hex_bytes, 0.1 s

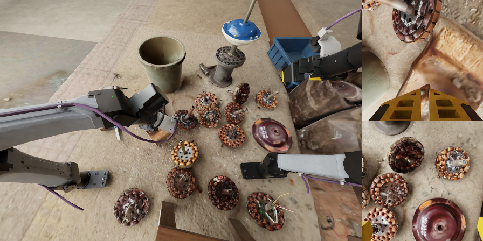R 423 302 332, -2 89 46, 100 -1 6, 93. L -76 459 244, 27 88 40, -30 47 -83, 3. Camera 617, 2 89 46, 100 -3 0

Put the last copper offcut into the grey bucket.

8008008008008008000007EA7047FB87E819772FFF
